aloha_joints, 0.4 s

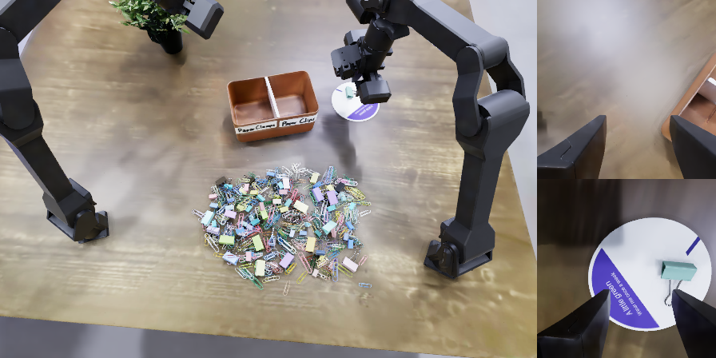R joints -40 127 116 -76 0 -75, 390 -196 93, 3 2 -100, 97 22 4, 38. L joints 40 109 116 -65 4 6, 404 167 248, 43 -31 -85, -59 -81 0, 38. Camera -108 -23 678, 37 4 -93, 9 -100 0
[0.698, 1.896, 2.025, -1.142, 0.064, 0.106, 0.44, -0.695, 2.221, 2.021, -1.335, -0.001, -1.307, 0.44]

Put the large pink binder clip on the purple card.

[0.698, 1.896, 2.025, -1.142, 0.064, 0.106, 0.45, -0.664, 2.091, 1.907, -1.329, -0.002, -1.349, 0.45]
